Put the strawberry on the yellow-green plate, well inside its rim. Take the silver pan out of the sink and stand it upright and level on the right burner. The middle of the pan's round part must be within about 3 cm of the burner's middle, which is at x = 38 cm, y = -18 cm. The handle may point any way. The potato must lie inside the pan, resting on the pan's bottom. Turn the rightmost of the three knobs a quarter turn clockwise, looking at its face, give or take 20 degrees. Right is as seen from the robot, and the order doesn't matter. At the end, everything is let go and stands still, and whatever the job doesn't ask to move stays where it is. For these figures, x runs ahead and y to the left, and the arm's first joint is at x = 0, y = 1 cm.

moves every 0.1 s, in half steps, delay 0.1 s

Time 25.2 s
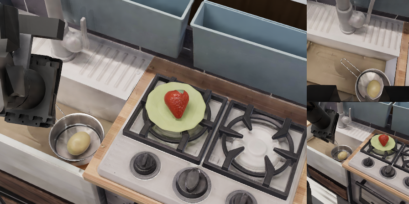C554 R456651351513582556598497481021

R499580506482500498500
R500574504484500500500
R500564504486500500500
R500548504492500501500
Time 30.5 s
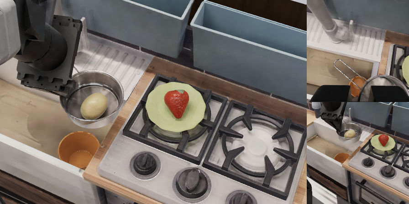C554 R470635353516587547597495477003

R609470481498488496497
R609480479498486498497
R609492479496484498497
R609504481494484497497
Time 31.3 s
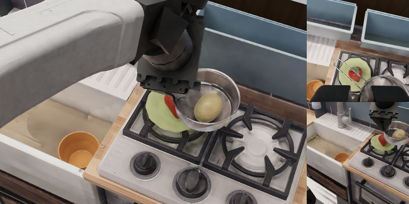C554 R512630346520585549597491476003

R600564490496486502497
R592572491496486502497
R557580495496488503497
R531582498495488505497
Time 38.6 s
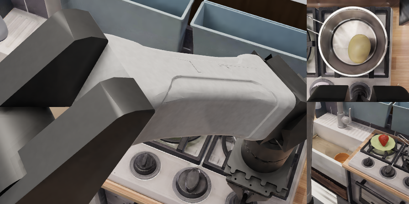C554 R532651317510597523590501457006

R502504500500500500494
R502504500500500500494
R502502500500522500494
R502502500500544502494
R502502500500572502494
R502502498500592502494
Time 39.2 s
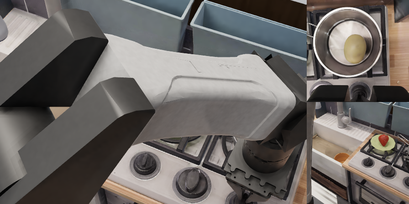C554 R532651317513597521583501444006

R502502498502608500494
R502500498502620500494
R500500498502628500494
R500500498502632500494
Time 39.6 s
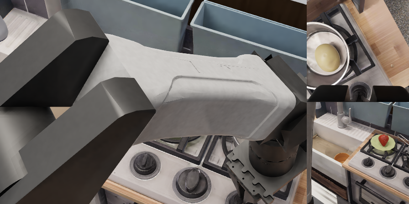C554 R532651317521597510543501410006

R500500498502630500494
R500500498502626500494
R500498498500612500494
R502498500500598498494
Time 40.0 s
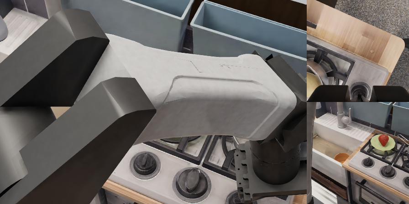C554 R532651316523597496484500401006

R504496500500568498494
R504494500500540498494
R502494500500520498514
R500494500500510500500
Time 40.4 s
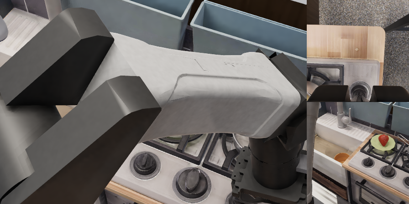C554 R532651316522597490459500409006

R500494500500506500500
R502490502500506498487
R504488502500504498493
R504488502
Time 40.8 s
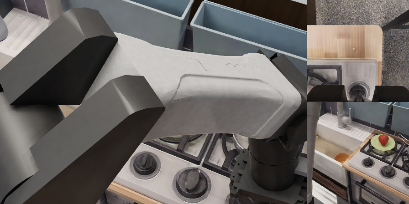C554 R532652316520597489456499410010

R506488503500500496515
R507488505502500496512
R509472507505500491516
R511454507510500485508
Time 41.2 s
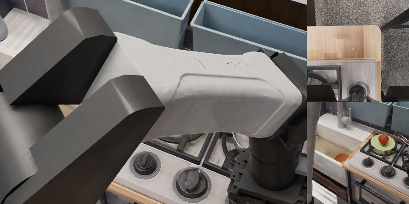C554 R532651316521597488456499410030

R511438507512500481515
R511426507513500477509
R509428507513500479515
R507432507512500481508
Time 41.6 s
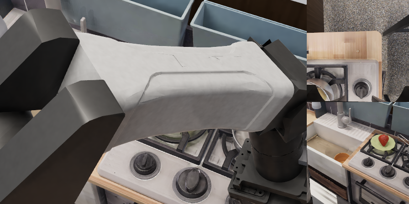C554 R534642317529595493456507410050

R505434505512500481515
R505430505513500479509
R503424504513500477513
R502424502513500477506
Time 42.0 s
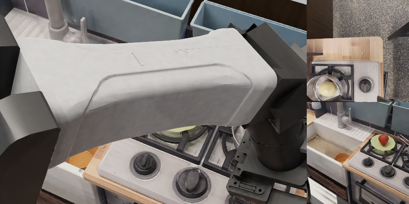C554 R535634317538593498457516411069

R500444502510498483500
R500466502507498489500
R500484502503498494500
R498490502
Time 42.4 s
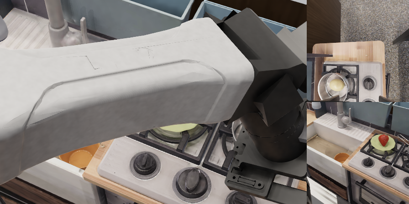C554 R535628317543590501458521412074

R498488502
R500488502
R500490502
R500492502
R498496502
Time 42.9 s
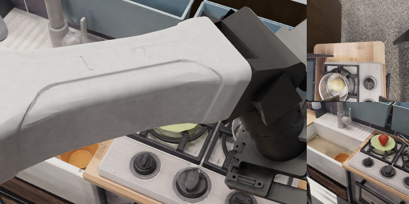C554 R535627317545590501458522412074

hold
hold
hold
hold
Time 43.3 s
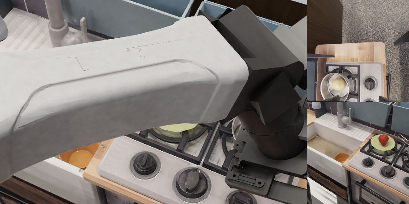C554 R535626317545589502458523412074

R498504498
R498504498
R498504500
R498504500
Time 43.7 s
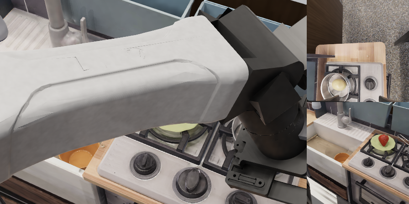C554 R535626317545589502459523412074

R498504498
R498504498
R498504500
R498504500
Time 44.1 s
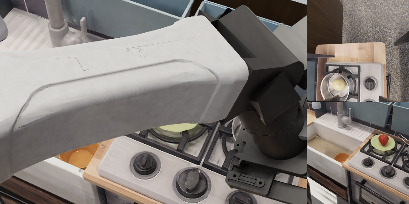C554 R535626317545589502459523412074

R498504500
R498504500
R498502500
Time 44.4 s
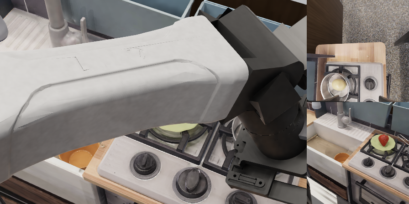C554 R535626317545589502459523412074

R498502500
done
